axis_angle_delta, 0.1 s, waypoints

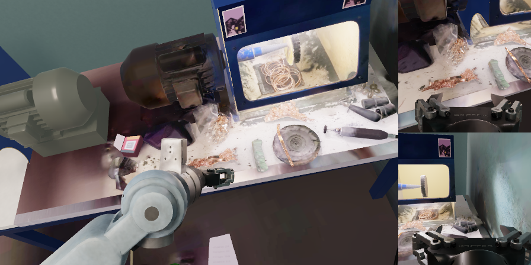R 422 -204 182, 95 15 -27, 16 -99 2, 104. L 404 217 98, 57 -2 -82, 2 -100 4, 89. Camera 122 37 740, 48 30 -82, 22 -95 -22

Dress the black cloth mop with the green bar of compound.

left position: 3.4 -3.5 -1.6; rotation: -0.03 0.83 0.55 3.0; gripper: 7.3
